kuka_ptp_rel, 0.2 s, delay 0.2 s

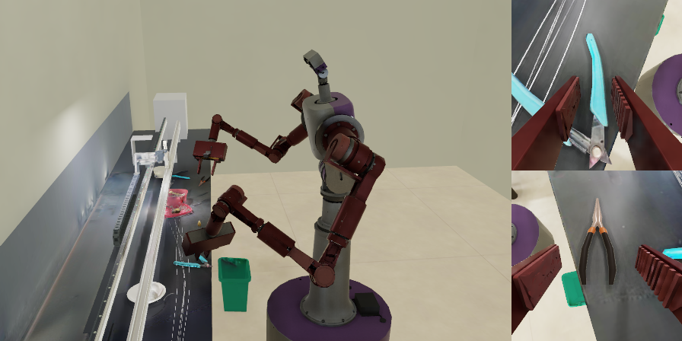R joints 138 -53 -79 -72 67 112 -76, 554 -467 40, 21 60 -77, 95 -30 2, 66. L joints 48 67 -71 -101 -56 92 32, 536 319 21, 25 -52 -82, -90 -44 1, 27. Base. Camera 432 1739 848, -6 -94 -34, -100 6 0

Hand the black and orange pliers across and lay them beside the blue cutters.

R: PTP_REL {A1 -0.49, A2 -0.46, A3 -0.28, A4 0.25, A5 -0.30, A6 -0.86, A7 -0.37}
R: GRIP(25.7)
L: PTP_REL {A1 -4.42, A2 0.17, A3 0.68, A4 -0.98, A5 -2.99, A6 4.18, A7 -0.96}
L: GRIP(34.5)
SET_base({forward 0.0, left 0.1, turn_left 0.14})
